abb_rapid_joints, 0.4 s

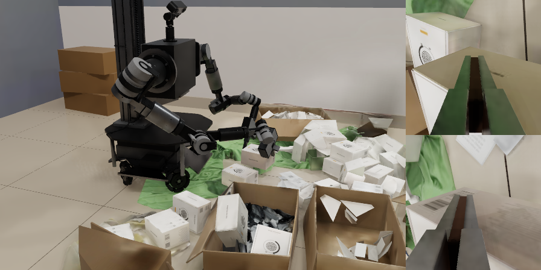R joints 139 -113 -111 -38 31 63 41, 601 139 152, 18 61 -77, -24 -74 -63, 0. L joints -100 -68 136 -114 -52 78 145, 433 207 148, -12 -62 -77, 24 74 -63, 0. Torso joints 40. Base. Camera 753 -1762 947, -26 90 -34, 96 28 0
T_ROB_R: MoveAbsJ [139.3,-112.7,-110.8,-37.7,31.1,63.1,40.9], vmax, fine, tool0;
T_ROB_R: g_MoveTo 0.0;
T_ROB_L: MoveAbsJ [-100.0,-68.5,135.7,-114.1,-52.3,78.2,144.5], vmax, fine, tool0;
T_ROB_L: g_MoveTo 0.0;
Set_torso [40.2];
Set_base [0.0,0.0,0.0];

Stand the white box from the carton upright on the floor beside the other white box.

T_ROB_R: MoveAbsJ [139.7,-112.7,-112.3,-27.6,35.2,54.6,35.5], vmax, fine, tool0;
T_ROB_L: MoveAbsJ [-98.5,-68.0,138.0,-107.1,-51.9,71.1,149.5], vmax, fine, tool0;
